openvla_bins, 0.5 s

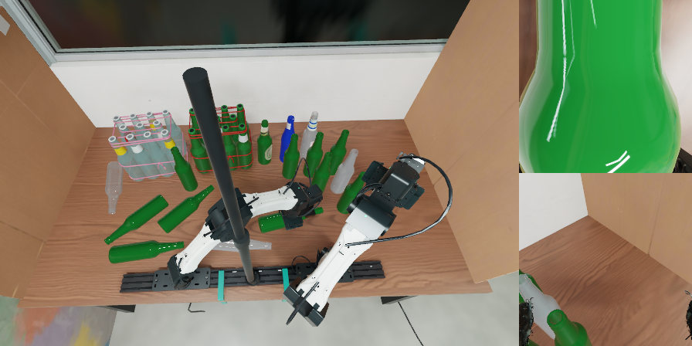R 377 7 712, 61 -38 69, 75 55 -37, 91. L 116 184 1046, -3 44 90, 25 87 -41, 65. Camera 1008, -1 -55 -84

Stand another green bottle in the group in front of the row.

128 128 128 128 128 128 251 131 111 97 127 131 126 66
